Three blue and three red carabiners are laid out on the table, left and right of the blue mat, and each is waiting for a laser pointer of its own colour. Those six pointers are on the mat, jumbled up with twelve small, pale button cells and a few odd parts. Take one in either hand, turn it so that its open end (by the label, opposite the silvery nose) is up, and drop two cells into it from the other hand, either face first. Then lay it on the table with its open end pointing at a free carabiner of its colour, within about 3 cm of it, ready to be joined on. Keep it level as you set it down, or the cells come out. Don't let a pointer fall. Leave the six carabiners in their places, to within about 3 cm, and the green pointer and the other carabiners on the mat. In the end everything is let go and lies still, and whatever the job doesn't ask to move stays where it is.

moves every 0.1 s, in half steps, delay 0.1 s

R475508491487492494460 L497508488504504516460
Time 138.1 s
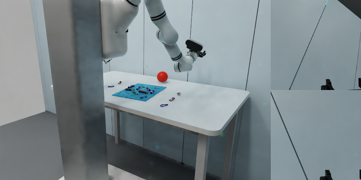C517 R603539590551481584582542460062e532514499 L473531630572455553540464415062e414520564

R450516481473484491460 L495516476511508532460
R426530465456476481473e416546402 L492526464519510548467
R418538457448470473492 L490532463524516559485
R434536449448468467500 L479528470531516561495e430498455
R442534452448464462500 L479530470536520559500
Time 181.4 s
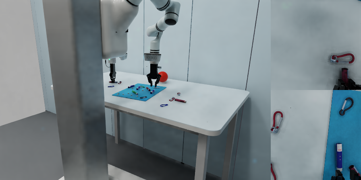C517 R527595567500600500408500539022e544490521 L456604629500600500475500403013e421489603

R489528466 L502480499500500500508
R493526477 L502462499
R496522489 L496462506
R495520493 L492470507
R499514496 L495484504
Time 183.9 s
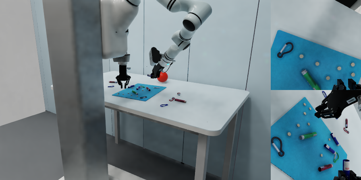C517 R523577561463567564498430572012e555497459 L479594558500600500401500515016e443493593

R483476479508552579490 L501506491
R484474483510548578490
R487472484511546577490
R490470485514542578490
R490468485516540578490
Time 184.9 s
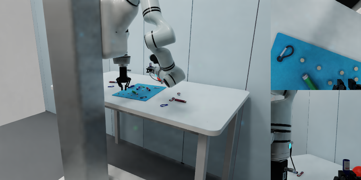C517 R520562552477503597597494523012e518515450 L480597556500600500401500514016e443496591

R502496499
hold
hold
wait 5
L496514491
L493528483
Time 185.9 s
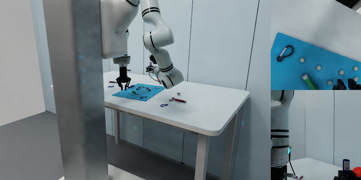C517 R520561552479500598598499521012e517515451 L480597556500600500401500515016e442497591

L493528481
L497522488
L499516496
L499512498
L499506498e491512495
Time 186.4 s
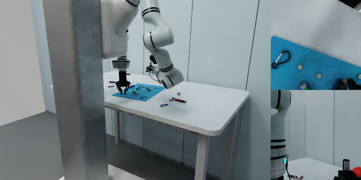C517 R520561552479500598598500521012e517515451 L479603554500600500401500514016e442500588

Le492510497
hold
hold
hold
L499502498498500501485
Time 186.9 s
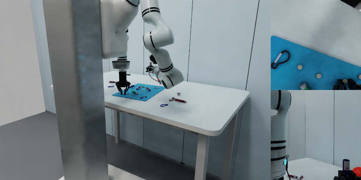C517 R520561552479500598598500521012e517515451 L479603554500600501401500514015e441501587

L499502498498500501485
L499500498500500500493
L499500498500500500493
L499500498500500500493
L503472503
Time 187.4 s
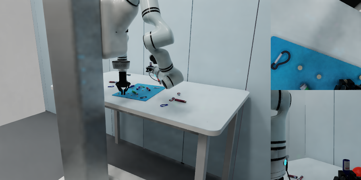C517 R520561552479500598598499521012e517515451 L479603554500600500401500514008e442500588

L509442505
L536414516
L551398525
L569396528
L574400529
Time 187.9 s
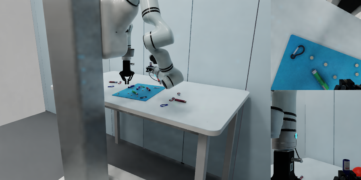C517 R520561552479500598598499521012e517515451 L486585556500600499401500514008e447492591

L584406527
L588408525
L593412517e562446467
L596414509e564444451
L581432483
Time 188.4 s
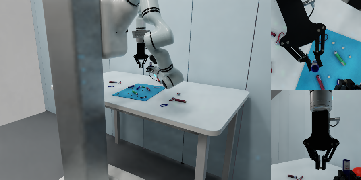C517 R520561552479500598598499521012e517515451 L509561563500600500401500514008e461477587

L572444465
L541470456
L515490457
L501500476
L500498494
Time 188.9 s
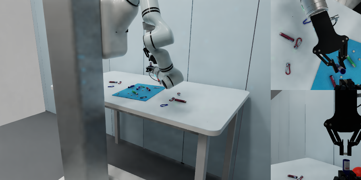C517 R520561552479500598598499521012e517515451 L521552556500600500401500514008e471469576

hold
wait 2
L500504485
L499510470
L499508477
L500502494
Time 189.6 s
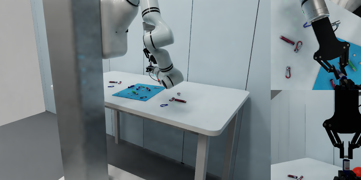C517 R520561552479500598598499521012e517515451 L520553551500600500401500514008e472470574

hold
hold
L501500502500502500514
L501500502500502500508
L501500502500500500505
hold
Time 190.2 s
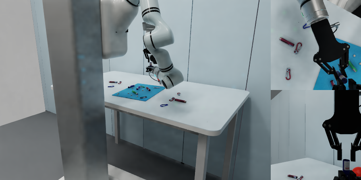C517 R520561552479500598598499521012e517515451 L520553551500600500401500515017e472470574

hold
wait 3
L498502527
L495502553
L476522581500504500500
L457540592500510500500
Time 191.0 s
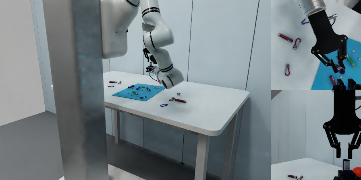C517 R520561552479500598598499521012e517515451 L520553556500600500401500516016e471470576

L442560592501512502500
L438570581500514500500
L435580569498516501500
L435584565498516501500
L442592553500514500500
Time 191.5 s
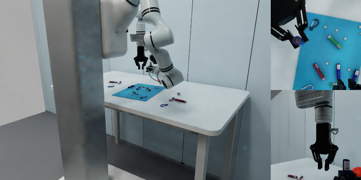C517 R520561552479500598598499521012e517515451 L505571579500600500405500532016e455481592

L445598546500512500500
L458592530498506501500
L470586516
L487562501e491538478
L492542497
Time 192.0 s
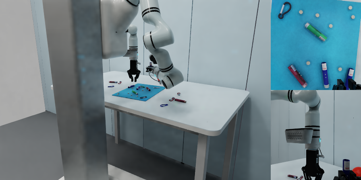C517 R520561552479500598598499521012e517515451 L495593589500600500408500540016e445491593

L500520494
L499508496
hold
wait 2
L494514491
L491528484
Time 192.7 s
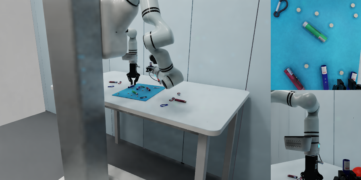C517 R520561552479500598598499521012e517515451 L494597588500600500408500539016e445495591

L492530486
L496524491
L499516496
L499512496
L499506498
